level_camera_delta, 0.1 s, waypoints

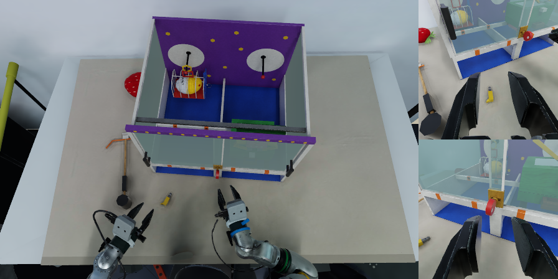R 37 908 213, -29 16 94, 96 0 30, 36. L -194 874 152, 47 27 84, 87 2 -49, 31. Camera 1044, -1 92 39, 100 1 0

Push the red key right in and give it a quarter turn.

R503502492503498501499 L500500500500500500501
